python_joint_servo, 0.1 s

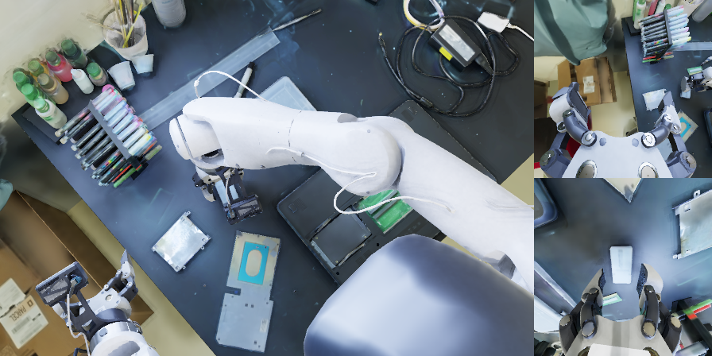R joints -4 -95 -42 -31 -117 -44 -56, 461 -41 26, -20 7 -98, 32 95 0, 57. L joints 88 -85 -93 -126 79 -6 -65, 457 241 217, 80 -12 -59, -14 -99 1, 121. Camera 221 56 1264, 15 -14 -98, -67 -74 0
right.servo_j([-0.075, -1.665, -0.737, -0.543, -2.038, -0.773, -0.983])
right.gripper.move(0.057)
left.servo_j([1.543, -1.492, -1.617, -2.199, 1.375, -0.113, -1.133])
left.gripper.move(0.121)

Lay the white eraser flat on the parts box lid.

right.servo_j([-0.085, -1.665, -0.737, -0.545, -2.039, -0.766, -0.965])
right.gripper.move(0.050)
